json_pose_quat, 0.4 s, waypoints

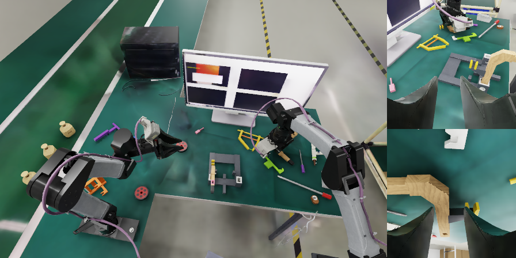R 483 -220 29, 12 -7 -99, 69 72 3, 39. L 290 212 192, 39 -92 7, -92 -39 1, 29. Camera -141 80 869, 60 11 -79, 18 -98 0
{"right": {"position": [0.483, -0.220, 0.029], "rotation": [0.069, 0.372, 0.925, -0.012], "gripper": 0.039}, "left": {"position": [0.290, 0.212, 0.192], "rotation": [0.405, 0.572, -0.373, 0.608], "gripper": 0.029}}

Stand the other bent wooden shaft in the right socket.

{"right": {"position": [0.480, -0.227, 0.021], "rotation": [0.060, 0.376, 0.924, -0.021], "gripper": 0.038}}
